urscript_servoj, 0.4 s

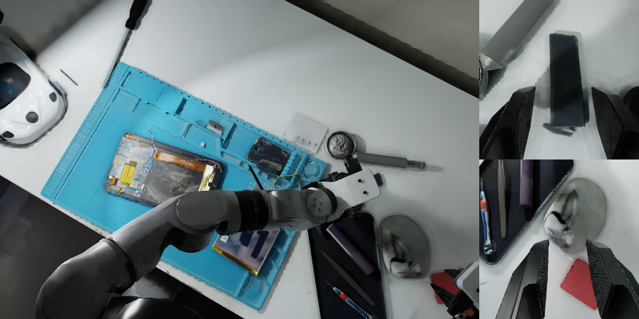R joints -62 -80 86 49 61 -24 78, 268 -298 108, 18 56 -81, 94 -33 -1, 27. L joints -73 -6 -77 58 -76 23 16, 354 -133 10, 56 -43 -71, -63 -78 -2, 42. Camera 153 0 861, 17 9 -98, 49 -87 0
servoj([-1.0844, -1.3981, 1.5014, 0.8596, 1.0638, -0.4141, 1.3545]) # right
rq_move(170) # right
servoj([-1.2755, -0.1089, -1.3387, 1.0141, -1.3292, 0.3951, 0.2837]) # left
rq_move(123) # left

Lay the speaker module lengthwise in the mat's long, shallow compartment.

rq_move(171) # right
servoj([-1.2712, -0.1077, -1.3455, 1.0112, -1.3275, 0.3990, 0.2864]) # left
rq_move(255) # left
